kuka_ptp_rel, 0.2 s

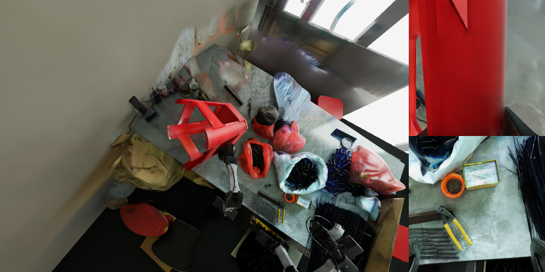R joints -13 77 98 -85 -6 -10, 272 -255 311, 46 1 -89, -2 -100 -2, 98. L joints 34 106 86 -42 -23 75, 335 521 148, 13 57 -81, -53 -65 -54, 45. Camera 81 469 1316, 24 18 -95, 59 -81 -1

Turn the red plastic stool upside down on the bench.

L: PTP_REL {A1 0.37, A2 0.22, A3 0.19, A4 -2.26, A5 -1.12, A6 2.76}
L: GRIP(0.0)
